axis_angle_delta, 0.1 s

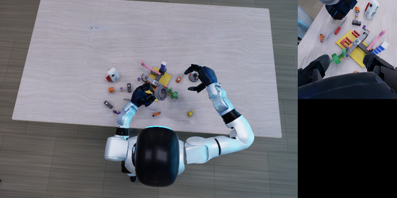R 306 -144 219, -6 72 -69, 96 24 16, 59, tips -21 54 129, -21 123 127, -51 51 53. L 235 16 223, -11 -73 68, 97 -22 -7, 15, tips 1 72 125, 2 93 130, 43 43 56. Camera 31 27 996, 23 1 -97, 3 -100 0

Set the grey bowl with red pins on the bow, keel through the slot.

right position: -0.9 2.8 1.5; rotation: 0.24 -0.67 0.71 12.1; gripper: 7.0; thumb: 0.0 -0.1 0.0; index: 0.0 0.1 0.0; middle: 0.0 0.0 0.0
left position: 0.0 0.0 0.0; rotation: 0.32 0.91 -0.28 0.1; gripper: 0.0; index: 0.0 0.0 0.0
